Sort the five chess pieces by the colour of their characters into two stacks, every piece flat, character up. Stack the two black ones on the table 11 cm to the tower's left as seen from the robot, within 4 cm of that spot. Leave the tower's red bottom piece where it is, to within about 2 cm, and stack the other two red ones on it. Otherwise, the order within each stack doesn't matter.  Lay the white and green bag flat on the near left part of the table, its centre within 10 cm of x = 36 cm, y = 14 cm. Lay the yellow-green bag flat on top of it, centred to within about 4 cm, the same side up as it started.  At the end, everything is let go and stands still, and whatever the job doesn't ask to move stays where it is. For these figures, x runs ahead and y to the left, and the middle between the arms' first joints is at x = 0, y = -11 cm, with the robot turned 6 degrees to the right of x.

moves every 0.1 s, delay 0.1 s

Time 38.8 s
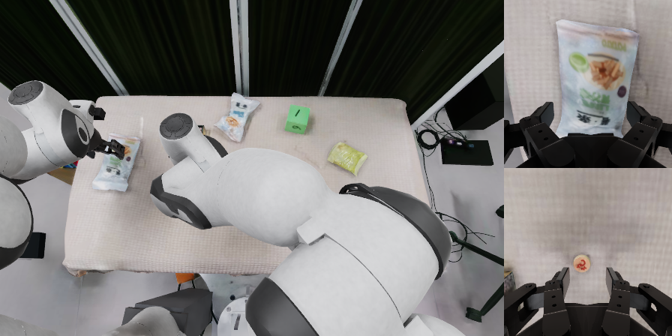C569 R460706319497600499496499400044e525573249 L388701337500600500600500495085e422561256

R505497502501501496500
R504498502
R503499501
R503499500
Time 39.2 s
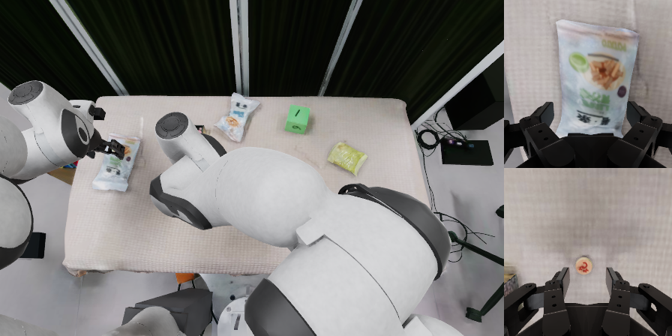C569 R461705320500600499495499400044e525573249 L388701337500600500600500495085e422561256

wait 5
R500502500
R500504502
R500508502
R500511502
R499514503
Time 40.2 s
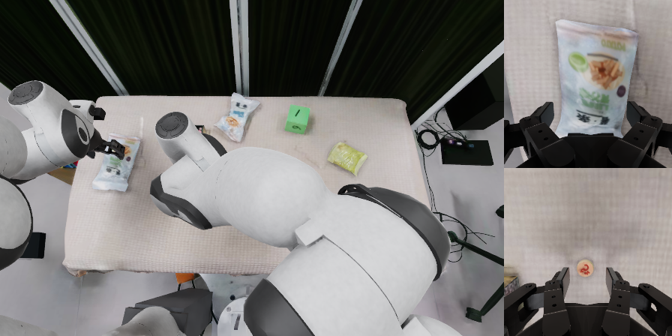C569 R462705320501600500494500400044e524574249 L388701336500600500600500495085e422561256

R498515503
R497513504
R496513505
R495513506
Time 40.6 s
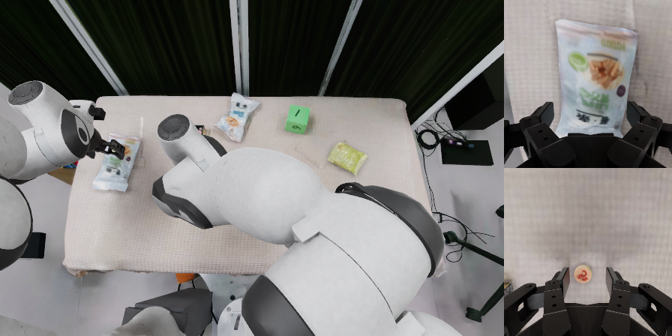C569 R462708320502600498494498400044e524575250 L388701336500600500600500495085e422561256

R495511506
R494509506
R494507506502500502500
R494505506502500502500
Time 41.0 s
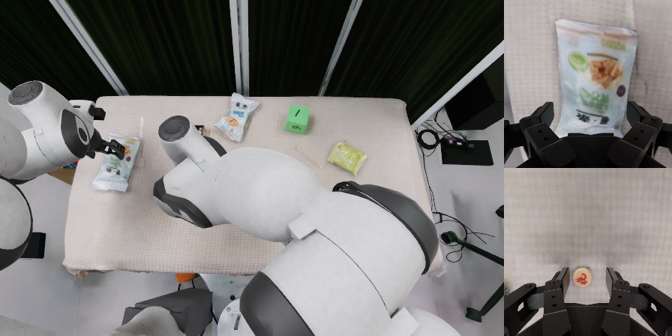C569 R463710319502600498494498400044e523576251 L388701336500600500600500495085e422561256

R494505506502500502500
R495505506502500502500
R496505505
R497504503
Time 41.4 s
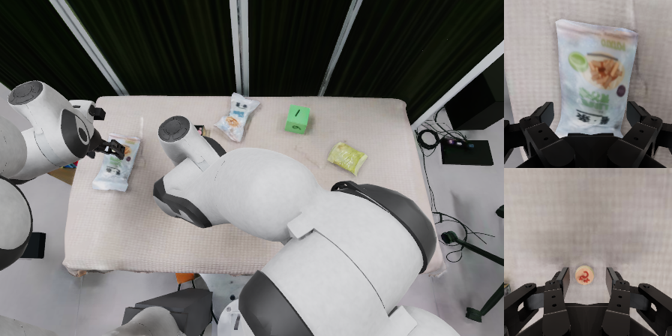C569 R462710320501600499495499400044e523576251 L388701336500600500600500495085e422561256

R498502502
hold
hold
hold
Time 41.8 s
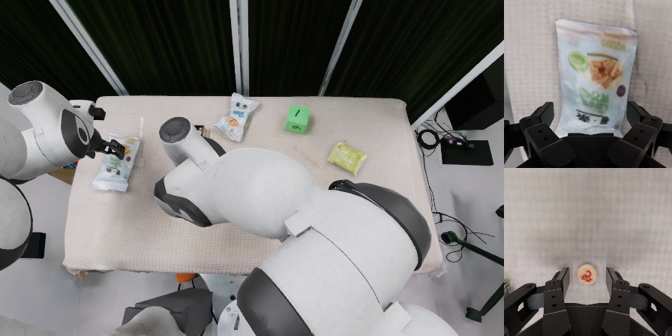C569 R461711321501600500495500400044e523577252 L388701336500600500600500495085e422561256

hold
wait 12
R501499499500500500469
R501499499500500500469
R501499499500500500472
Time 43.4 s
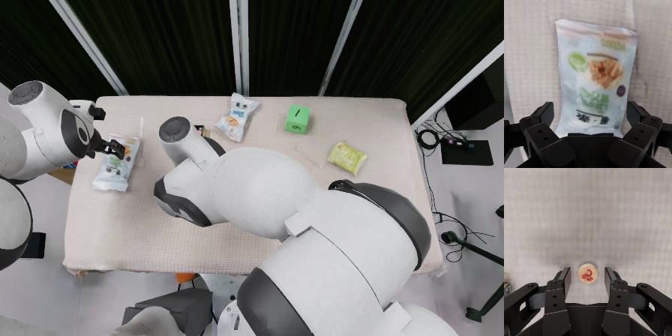C569 R461711321500600500494500400036e523577252 L388701336500600500600500495085e422561256

R501499499500500500482
R501499499500500500491
R501499499500500500491
R501494499500500500491
R501489499
R504476498
